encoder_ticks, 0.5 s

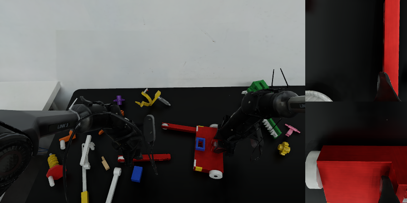R joints 11 116 -63 23 37 95, 349 -174 51, 5 27 -96, -98 21 0, 36. L joints -24 112 -62 -24 35 80, 322 93 74, 7 -27 -96, -100 -4 -6, 36. Camera 20 25 635, 68 3 -73, -1 -100 -4
2177,3365,1330,2307,2470,3126,36,1774,3319,1344,1777,2449,2959,36

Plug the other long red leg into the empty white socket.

2177,3365,1330,2307,2471,3126,0,1768,3407,1304,1738,2434,2990,36
